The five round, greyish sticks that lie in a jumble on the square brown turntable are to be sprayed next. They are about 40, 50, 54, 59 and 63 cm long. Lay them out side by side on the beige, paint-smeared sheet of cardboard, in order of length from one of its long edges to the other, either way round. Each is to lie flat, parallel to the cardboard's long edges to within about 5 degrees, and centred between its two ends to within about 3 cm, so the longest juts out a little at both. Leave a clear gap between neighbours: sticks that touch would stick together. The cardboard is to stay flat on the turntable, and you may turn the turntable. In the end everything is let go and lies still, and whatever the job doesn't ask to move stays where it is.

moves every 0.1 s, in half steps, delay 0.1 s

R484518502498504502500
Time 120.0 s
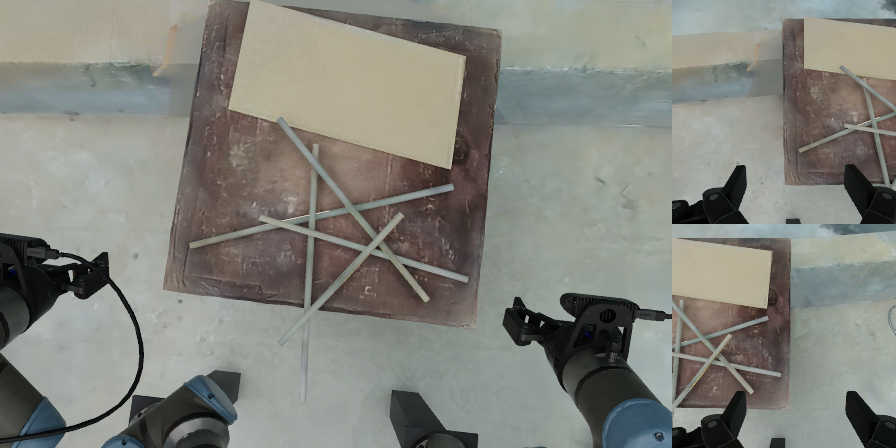C583 R577706244505590544600499490088 L400705263508588546599497487087

R465536505496508502500
R435568510494516503494
R416586512492520503494
R398606514489524505489
R392610516487526505495
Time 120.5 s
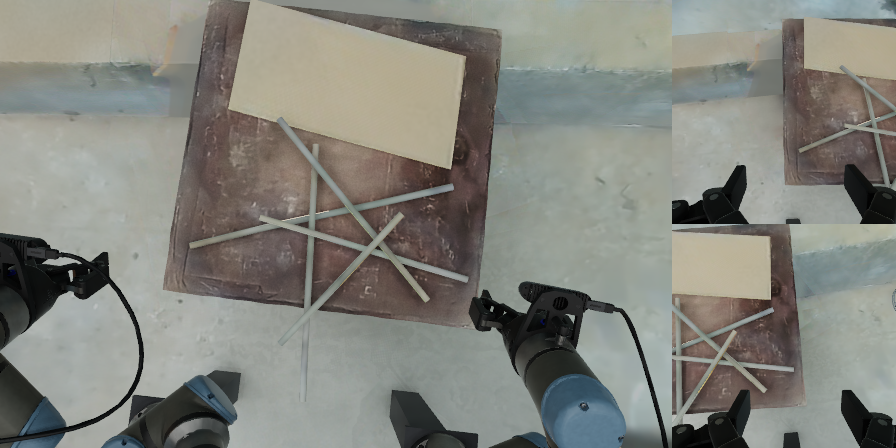C583 R563721246508592538598501478081 L400705263508588546599497487087

R388616515487528507490
R388616515487528507495
R390616515487526507490
R390616517487526505495
R390616515487526505490
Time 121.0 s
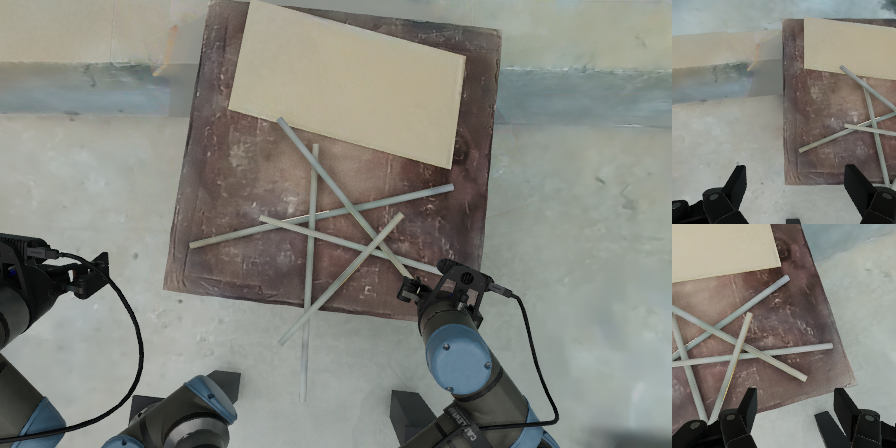C583 R537748250510596527591502458066 L400705263508588546599497487087

R388616515487526505495
R388616513487526507490
R388616515487526507495
R394610514489526505491
R400604514489524505500
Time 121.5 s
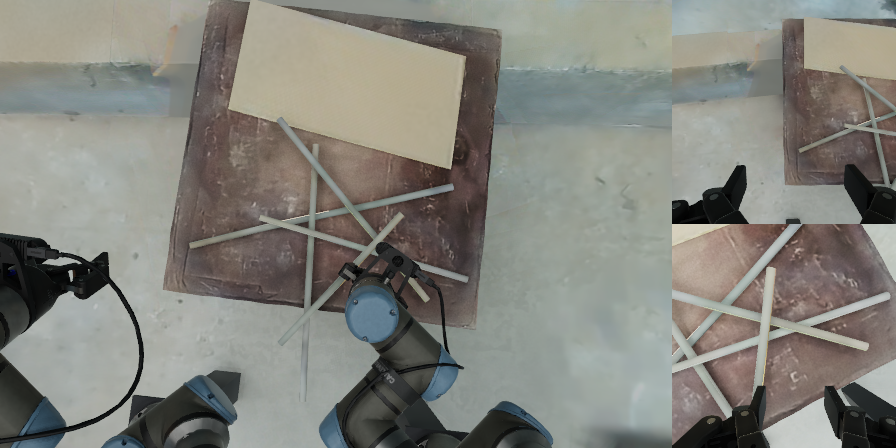C583 R512775253510598515580501439055 L400705263508588546599497487087

R423578511492518503495
R443558508494514503500
R472524503498506502500
R488510503
hold
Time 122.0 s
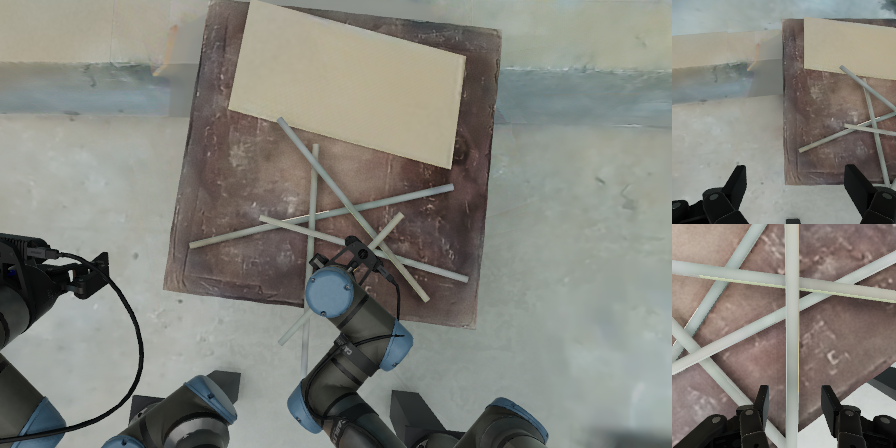C583 R501786255509599510573500432050 L400705263508588546599497487087

hold
hold
R498522500
R498546500
R498564498
R498566498
